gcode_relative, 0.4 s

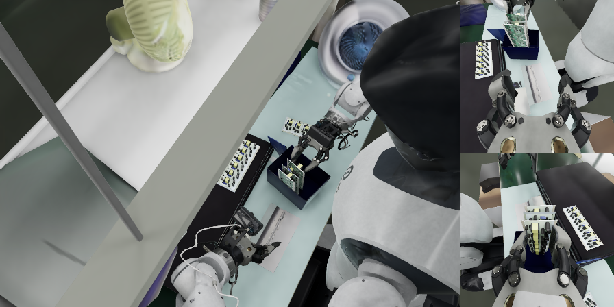R 246 -138 168, 25 88 -40, 96 -27 0, 44. L 246 93 181, -28 -88 -39, -96 28 6, 88. Camera 169 409 1187, 23 -42 -88, -87 -49 0

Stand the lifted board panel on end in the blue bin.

T1 G91 G1 X-0.3 Y0.0 Z-1.5 A0.2 B-0.1 C0.0 S79.9
T2 G91 G1 X0.0 Y0.0 Z0.0 A0.0 B0.0 C0.0 S87.9
